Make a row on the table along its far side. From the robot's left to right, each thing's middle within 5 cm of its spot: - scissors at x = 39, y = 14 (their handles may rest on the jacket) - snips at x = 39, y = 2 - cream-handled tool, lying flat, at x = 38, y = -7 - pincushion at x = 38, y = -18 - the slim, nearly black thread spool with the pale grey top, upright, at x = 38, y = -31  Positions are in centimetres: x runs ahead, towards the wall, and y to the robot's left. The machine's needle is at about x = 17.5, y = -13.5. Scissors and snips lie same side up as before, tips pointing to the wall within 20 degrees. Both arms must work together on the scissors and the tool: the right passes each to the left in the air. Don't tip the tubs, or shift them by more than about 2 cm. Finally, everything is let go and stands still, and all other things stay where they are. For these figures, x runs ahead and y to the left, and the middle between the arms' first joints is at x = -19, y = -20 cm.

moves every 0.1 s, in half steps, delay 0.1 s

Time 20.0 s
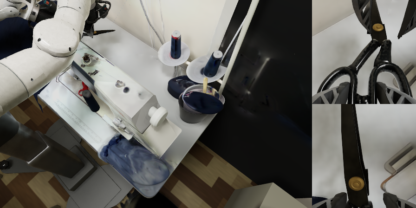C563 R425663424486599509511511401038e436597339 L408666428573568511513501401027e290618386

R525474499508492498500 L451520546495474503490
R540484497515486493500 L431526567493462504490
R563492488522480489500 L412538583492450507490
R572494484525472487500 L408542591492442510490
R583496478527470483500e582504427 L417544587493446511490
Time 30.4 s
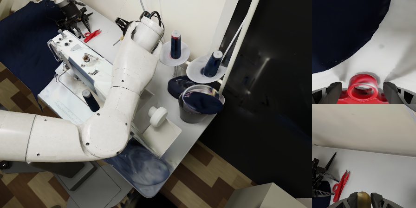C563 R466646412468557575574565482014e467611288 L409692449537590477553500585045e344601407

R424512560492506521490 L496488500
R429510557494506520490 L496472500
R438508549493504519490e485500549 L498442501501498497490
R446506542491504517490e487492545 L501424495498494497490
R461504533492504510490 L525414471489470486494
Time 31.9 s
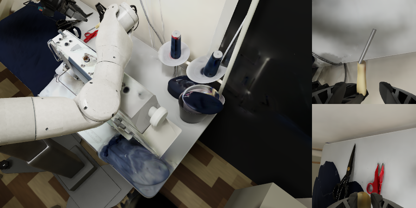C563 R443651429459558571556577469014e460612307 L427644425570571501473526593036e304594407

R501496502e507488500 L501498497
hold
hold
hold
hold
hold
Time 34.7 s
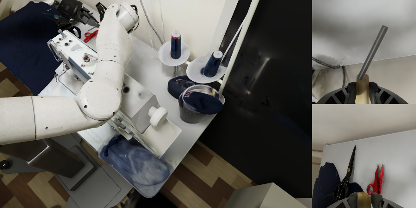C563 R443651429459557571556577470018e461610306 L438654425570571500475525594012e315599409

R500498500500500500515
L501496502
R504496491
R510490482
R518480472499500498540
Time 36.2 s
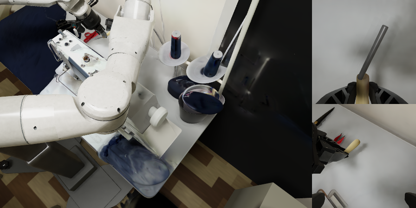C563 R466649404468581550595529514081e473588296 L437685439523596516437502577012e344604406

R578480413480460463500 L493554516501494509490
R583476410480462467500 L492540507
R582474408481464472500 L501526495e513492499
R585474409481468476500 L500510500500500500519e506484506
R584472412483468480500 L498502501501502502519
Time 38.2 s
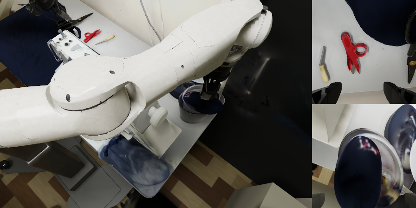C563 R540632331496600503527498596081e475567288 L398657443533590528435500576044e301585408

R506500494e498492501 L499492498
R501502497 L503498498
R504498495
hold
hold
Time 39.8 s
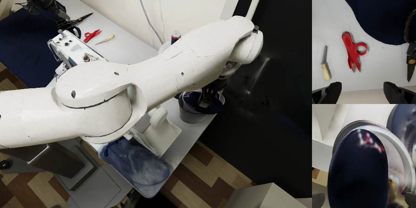C563 R541645331497600504531497595081e475570288 L398656442533590528435500576044e299585407

R497548499
R496532498
R496514493500500500460
R496504489500500500460
R496496486500500500460
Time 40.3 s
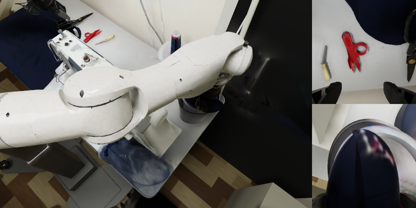C563 R540654330496600503531498595050e476574288 L398656442533590528435500576044e299585407

R497492488500500500460
R498492492500500500463
R500492496500500500478
R500494500500500500487
R502498499500500500487e500490500
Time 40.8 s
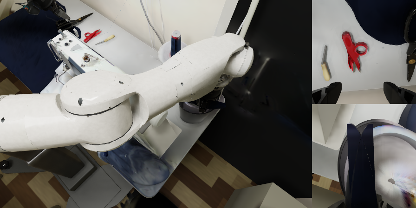C563 R539653328496600503531499595013e476573285 L398656442533590528435500576044e299585407

R500500500500500500487
hold
hold
hold
hold
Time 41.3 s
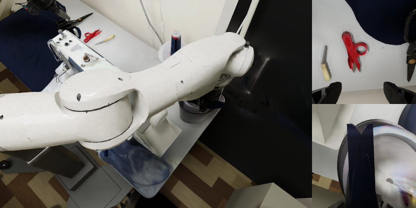C563 R539653328496600503531498595013e476572286 L398656442533590528435500576044e299585407

hold
hold
hold
hold
R500484500
R500470500
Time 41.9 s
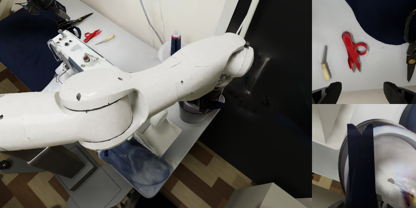C563 R539652328496600503531499595013e476571285 L398656442533590528435500576044e299585407

R499460503502502499490
R496456505
R473468525506514506490
R451482546512526512490
R424496567514536520490
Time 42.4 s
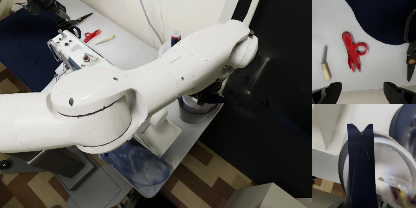C563 R534644333493599507542496591013e476568282 L398656442533590528435500576044e299585407

R407502582516544523490
R399508589517546525490
R398510587517546527490 Le501488502
R399514589514546527490 Le501486502
R398522590511546526490
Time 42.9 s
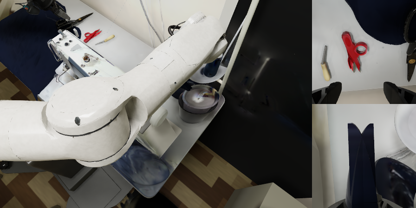C563 R510646356479593529579498562013e476569278 L398656443533590528435500576044e300584407

R399526589508544528490e504540502
R401530588506542529490e504550511
R404534593503542531490
R407538594497542530490
R411544596493542527490
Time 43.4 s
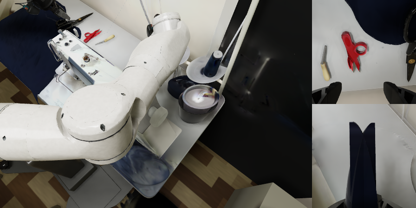C563 R486653380472586544595519523013e476579283 L398656443533590528435500576044e300583407

R413550595490540527490e487568564
R418556596488540526490e478574576
R424560598488542526490
R430564596486542523490
R430566594483540522490
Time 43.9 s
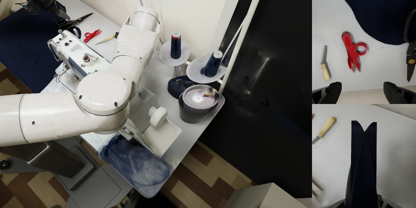C563 R467667405471584545590540483013e469594302 L398656442533590528435500576044e300583407

R437566585485538521490 Le501488502
R444566578485536518490 Le501486502
R460564562488530512490
R467560550492524510490
R487558524496516505490
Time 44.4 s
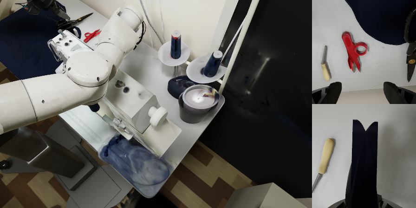C563 R453682424472585544575548454013e454604323 L398656442533590528435500576044e300582408

R495556508498506501490
R505544497e469504526 L504490488
R501528497 L512480477499502498500
R506512499499502498517 L528456450498506497500
R503504501500502500517 L539434432495506496500
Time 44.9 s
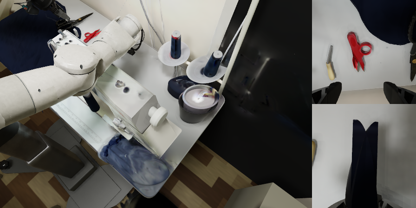C563 R453691424472586544573548452016e446606329 L400652437534590527436502576044e301580408

R501500502500500500513 L549418412495510496500
L550416404497512495500
L548418394497514495500
L540424389496512498500
R503488493 L534434382495512499500
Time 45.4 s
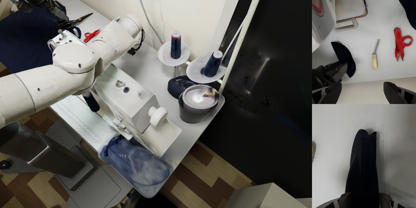C563 R453691425472586544573548452029e448605328 L412632412539591518443508582044e308574410

R506476487 L527442378496514500500
R519442474503498501521 L519456374497514502500e556482511
R526416461504496500521e585462425 L515466367497514502500e565482507
R545402447514484489511e594446404 L509490361495514503500
R557406433522470478500 L507502365498512504500
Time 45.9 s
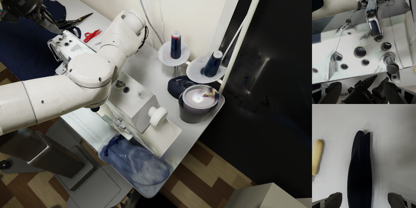C563 R459676416473585546577548457049e461600313 L417622378539592509452512587044e325569412

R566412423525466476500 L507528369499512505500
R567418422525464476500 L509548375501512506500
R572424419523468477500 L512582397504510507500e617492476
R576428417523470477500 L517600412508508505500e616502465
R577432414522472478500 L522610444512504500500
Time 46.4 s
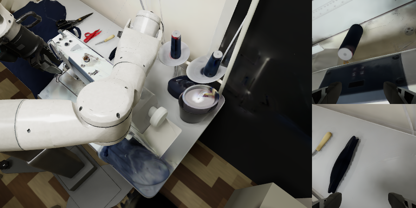C563 R478655395476579557594534493049e474587286 L421637347536593507459509591044e351568408

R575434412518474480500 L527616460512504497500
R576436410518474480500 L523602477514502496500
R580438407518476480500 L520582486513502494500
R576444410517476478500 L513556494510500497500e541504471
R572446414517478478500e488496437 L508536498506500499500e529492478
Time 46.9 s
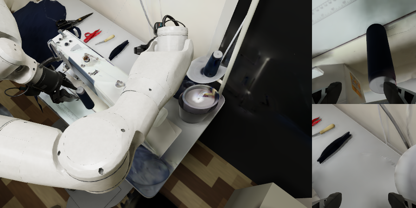C563 R497639372475573564597514522049e475579266 L427660340540590515462501592044e369575400

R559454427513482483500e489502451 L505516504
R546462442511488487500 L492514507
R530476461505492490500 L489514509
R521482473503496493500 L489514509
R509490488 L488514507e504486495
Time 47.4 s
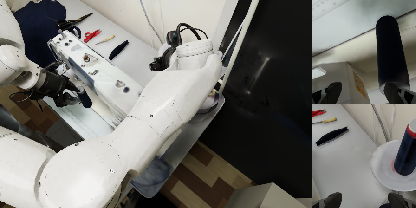C563 R507631359476571566594501534049e473578256 L430660339543589516462501593044e373574397

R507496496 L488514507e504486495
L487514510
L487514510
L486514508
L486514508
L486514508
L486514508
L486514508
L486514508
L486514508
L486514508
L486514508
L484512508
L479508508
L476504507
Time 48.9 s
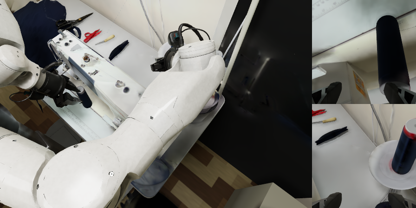C563 R508631358476571566594500533049e473578256 L429660339543589516462501593044e373571397

L479500508
L485490509e494474501
L489482509e492468502
L493484519502500499507
L489492525500500500507
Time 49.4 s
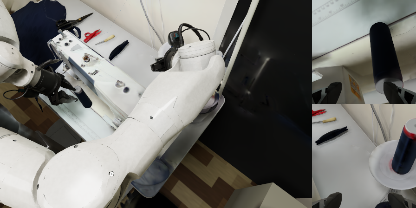C563 R508631358476571566594500533049e473578256 L425658341541590517462500592047e371568398

L485496530
L484500531
L487502524
L491504517
L496504509
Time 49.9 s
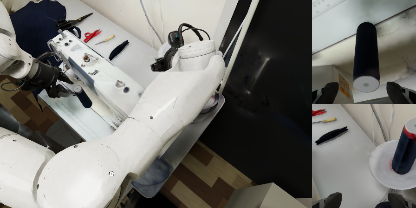C563 R508631358476571566594500533049e473578256 L422658347541590516462501592051e366566401

L499502505
L498500504
L498500504
L498500504
L500500504
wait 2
L505518504
L510536505
L516554507
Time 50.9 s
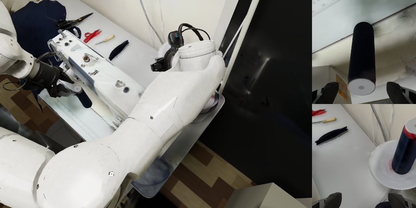C563 R508631358476571566594500533049e473578256 L423661348541590517462500593051e366568401

L520562506
L516548507
L509530504
L505512501500500500467
L502504499500500500467
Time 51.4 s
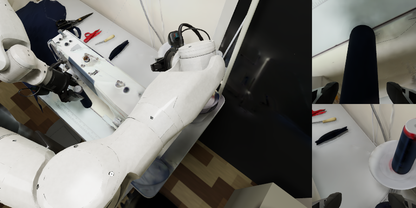C563 R508631358476571566594500533049e473578256 L426671349540590517462500592038e369573400

L502500499500500500480e498510501
L502500499500500500487e498510501
L502502499500498500487
L500502500500500500487
hold
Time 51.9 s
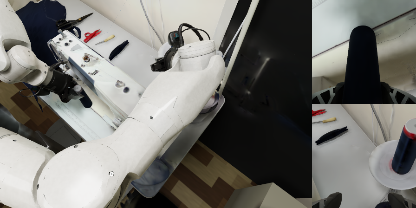C563 R508631358476571566594500533049e473578256 L427671349541590517462500592032e369574400

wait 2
L493490492
L486478485
L483444473
L485416467496500500490
L495388468491502501490
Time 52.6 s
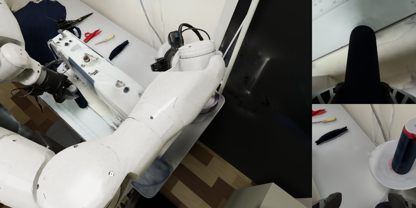C563 R508631358476571566594500533049e473578256 L423664345539590516462500592032e368571400

L502372476492504502490
L513360483491504501490
L519360489491504501490
L529362501493502500490
L536364509492502498490
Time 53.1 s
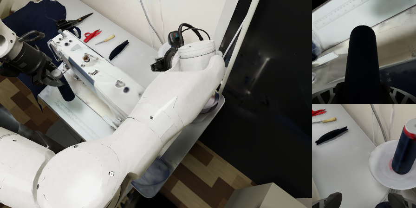C563 R508631358476571566594500533049e473578256 L425628340536593506465507593032e359557402

L548368525493500497490
L555374537495500496490e472444489
L571398560499500494490e478454487
L583416579502498492490
L586458595502496492490
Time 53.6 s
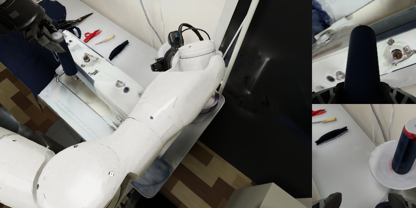C563 R508631358476571566594500533049e473578256 L440601351538592503467511594032e355548401

L588490603505498492490
L580530601507498496490
L576548599507498496490
L568570592505500497490
L565578589508500498490
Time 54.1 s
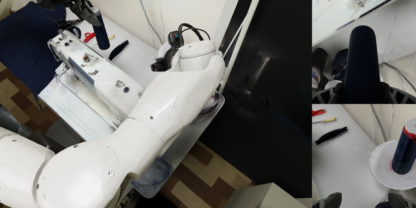C563 R508631358476571566594500533049e473578256 L461607378544590508468507594032e359557402

L555592579507500500490
L551598572
L545610566503498501490
L541614560504498502490
L530616545502500503490
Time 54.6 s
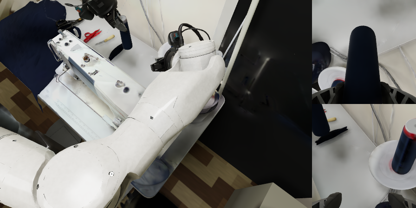C563 R508631358476571566594500533049e473578256 L473631394544589512468502595032e366572402

L524614539502500503490
L515606528
L510596517
L507580512
L503572505
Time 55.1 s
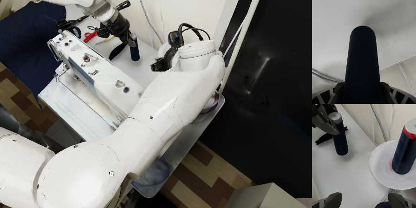C563 R508631358476571566594500533049e473578256 L478661402542590513469501595032e372586397

L502554503
L501544502
L504526502
L503518501
L503504501502500499521e507490496
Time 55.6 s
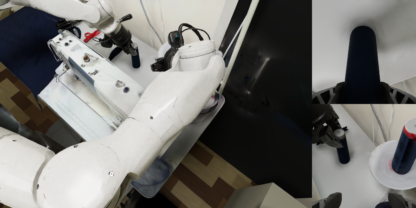C563 R508631358476571566594500533049e473578256 L478671402542590513468501595032e374590395

L502500499502500499521e506486499
L502498499503502501515
L504496495
L499482498
L495470499
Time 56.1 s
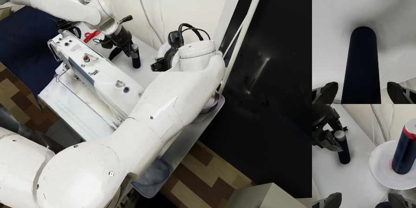C563 R508631358476571566594500533049e473578256 L478671402542590514469500595052e374588395

L485438495
L479416489
L482412490
L483426484
L489448490
